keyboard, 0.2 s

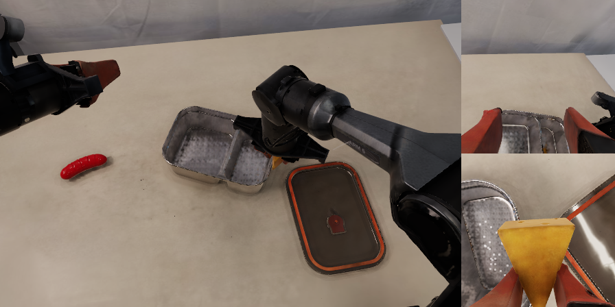R 89 610 358, 9 98 16, 90 -1 -44, 25. L -183 392 360, 53 40 75, 83 -44 -35, 49. Camera 717, 0 86 50, 100 0 0

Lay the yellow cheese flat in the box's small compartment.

R> a14 w5 q2 x25 L> d4 r8 s1 q2 l2
